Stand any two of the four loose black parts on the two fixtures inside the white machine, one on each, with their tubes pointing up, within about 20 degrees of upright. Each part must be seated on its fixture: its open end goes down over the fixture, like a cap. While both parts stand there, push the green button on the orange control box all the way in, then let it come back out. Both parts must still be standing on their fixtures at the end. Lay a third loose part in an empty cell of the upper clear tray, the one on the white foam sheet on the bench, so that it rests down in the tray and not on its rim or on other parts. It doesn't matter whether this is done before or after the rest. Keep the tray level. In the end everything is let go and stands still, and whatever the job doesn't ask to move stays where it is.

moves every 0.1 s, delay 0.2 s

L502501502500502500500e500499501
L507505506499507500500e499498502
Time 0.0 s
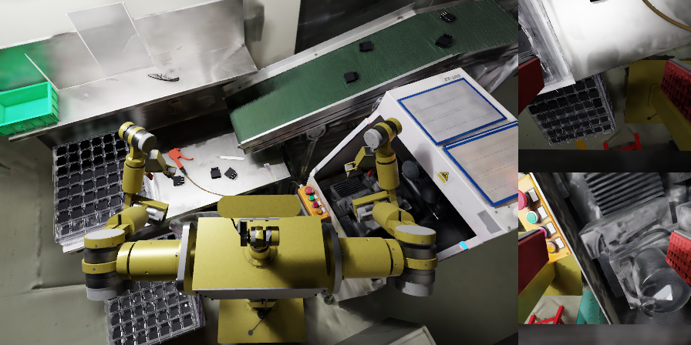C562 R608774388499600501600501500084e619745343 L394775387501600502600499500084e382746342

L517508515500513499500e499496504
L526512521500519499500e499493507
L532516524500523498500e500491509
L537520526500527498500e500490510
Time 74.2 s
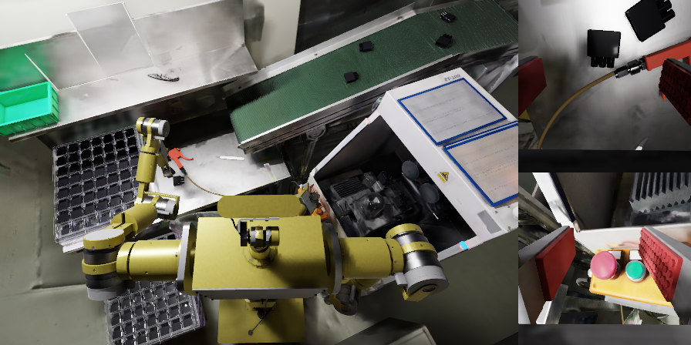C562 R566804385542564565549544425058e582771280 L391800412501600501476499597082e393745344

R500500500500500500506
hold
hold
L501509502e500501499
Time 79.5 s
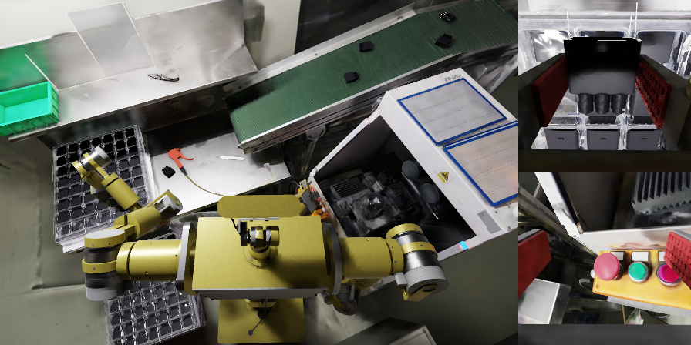C562 R566803386542564565549544425082e582771280 L344803367500600501405500468049e399753333

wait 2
L501504500
L501508501
L501510501
L501509500e512495505
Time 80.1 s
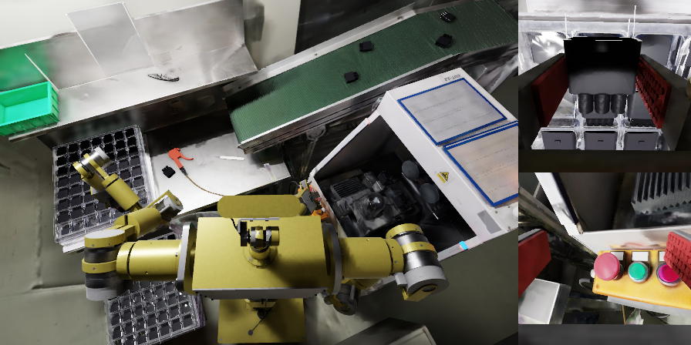C562 R566803386542564565549544425082e582771280 L344804367500600501406500467049e400754333

L501508500e513494507
L502507502
L501506501
L501505500
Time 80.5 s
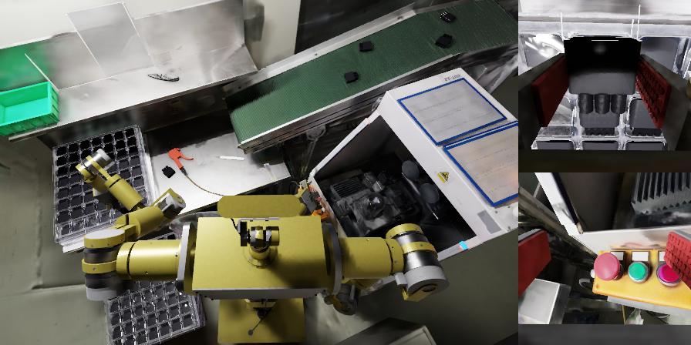C562 R566803386542564565549544425082e582771280 L344808367500600500406500467049e403753333

L500504500
L500504500e507496504
L500504500e508495505
L502504501
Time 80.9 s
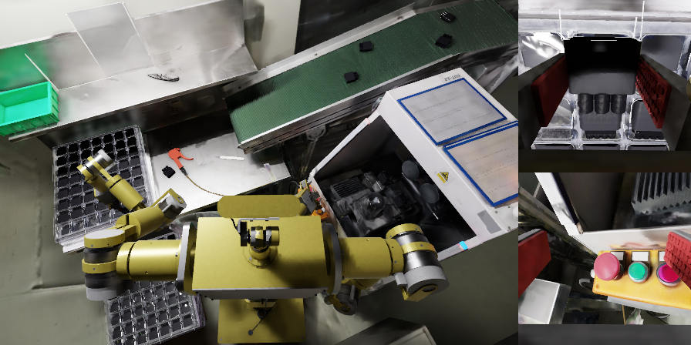C562 R566803386542564565549544425082e582771280 L344810367500600500406500467049e404753333

L500504500
L500503500
L500503500
L500503500
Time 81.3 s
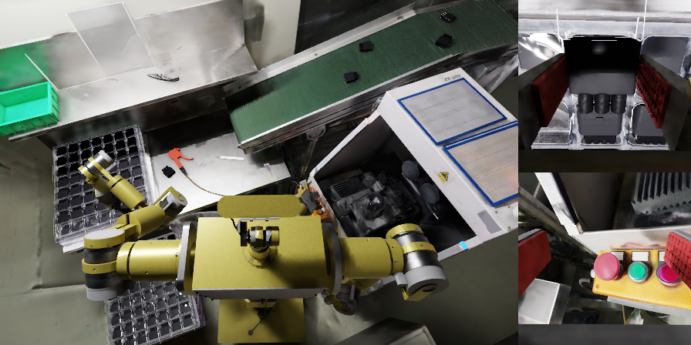C562 R566803386542564565549544425082e582771280 L344811367500600500406500467049e405752334

L500502500
L500502500e505497503
L500503500e505496504
L501502501
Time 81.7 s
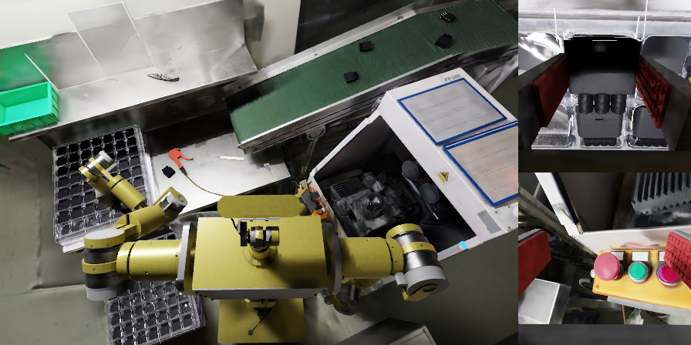C562 R566803386542564565549544425082e582771280 L344812367500600500406500467049e406752334

L501502500
L501503500
L500503500
L500502500
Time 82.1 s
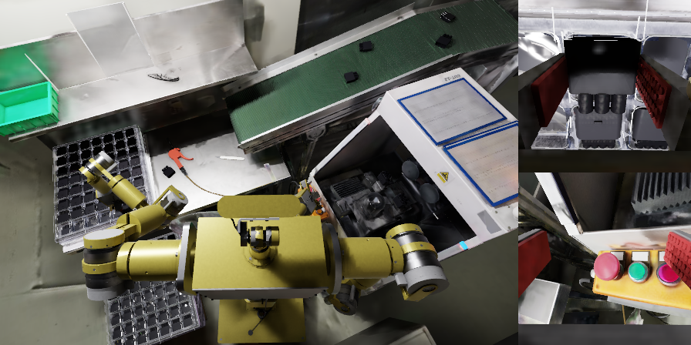C562 R566803386542564565549544425082e582771280 L344813367499600500406500466049e407752335

L500502500
L500502500
hold
hold
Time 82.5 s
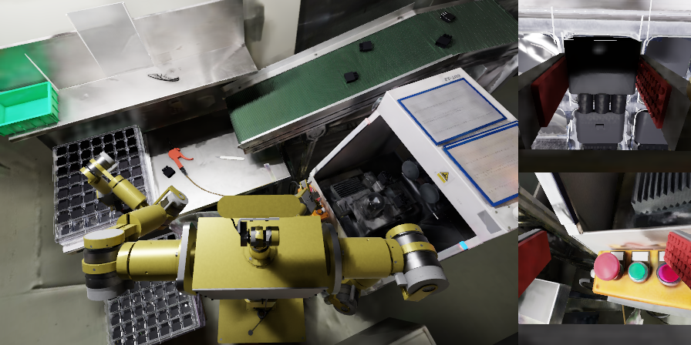C562 R566803386542564565549544425082e582771280 L344814367500600500406500467049e407752334

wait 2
L500500500500501500535
L500500500500501500535
L500500500500500500533
L500499500501500500515
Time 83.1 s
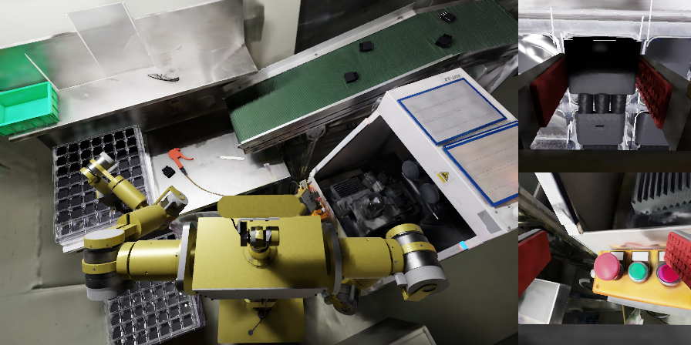C562 R566803386542564565549544425082e582771280 L344814367500600500406500467059e407752334

L500492500
L500486500
L500473501
L500462501
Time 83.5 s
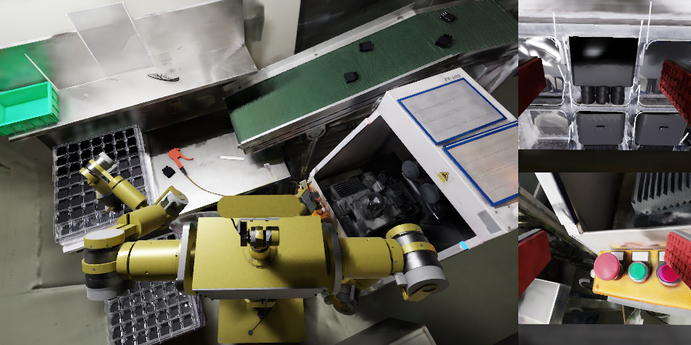C562 R566803386542564565549544425082e582771280 L345813366500600501406500467082e407751335

L498460502
L498463502
L499479502
L499494501
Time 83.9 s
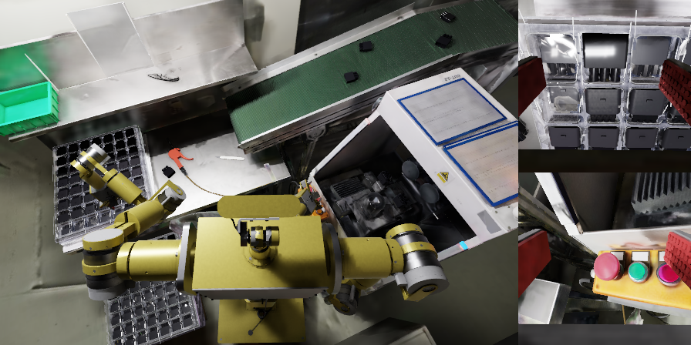C562 R566803386542564565549544425082e582771280 L345798366501600500406501467082e405748340

hold
hold
hold
hold
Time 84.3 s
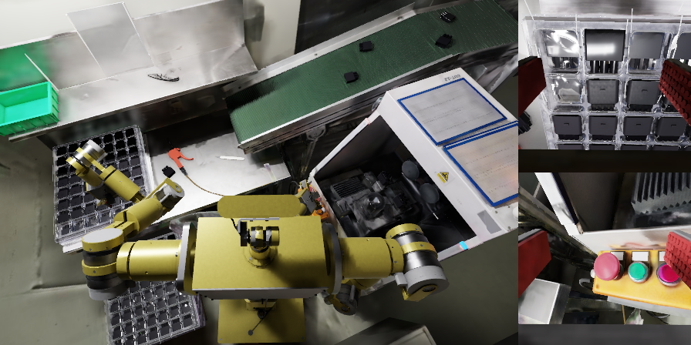C562 R566803386542564565549544425082e582771280 L345795367500600501406501467082e403746342

hold
hold
hold
hold
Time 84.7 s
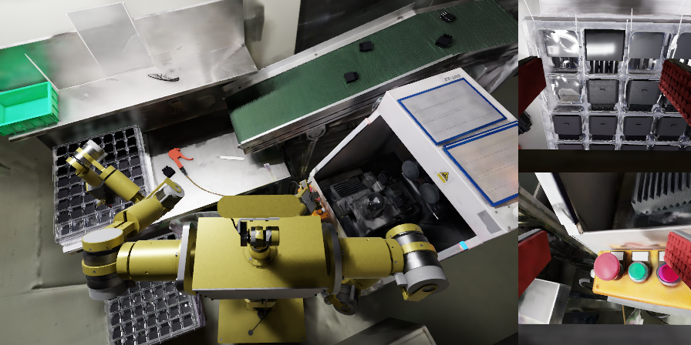C562 R566803386542564565549544425082e582771280 L345795367500600501406501467082e403746342

hold
hold
hold
hold
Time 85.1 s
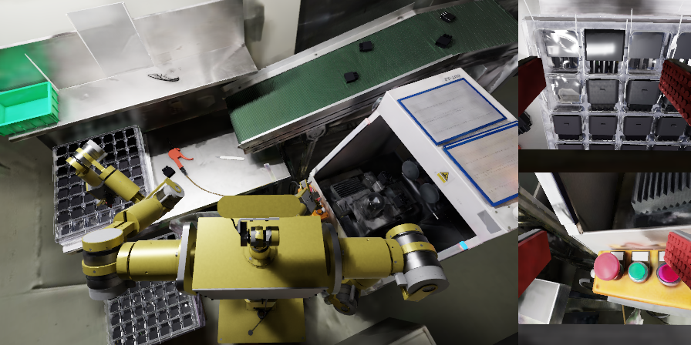C562 R566803386542564565549544425082e582771280 L345795367500600501406501467082e403746342

done
